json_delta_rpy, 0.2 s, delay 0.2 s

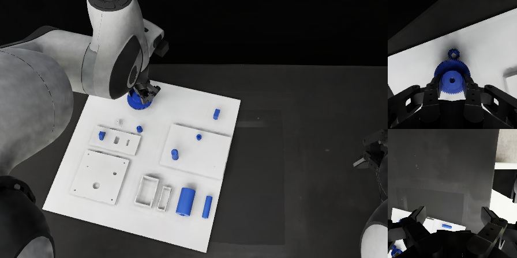R 336 -252 316, 3 0 -100, -100 0 -3, 85. L 642 128 60, 0 1 -100, -57 -82 -1, 31. Camera 236 -2 822, 38 -1 -93, -1 -100 0

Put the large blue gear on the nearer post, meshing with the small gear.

{"left": {"grip": 0.00}}
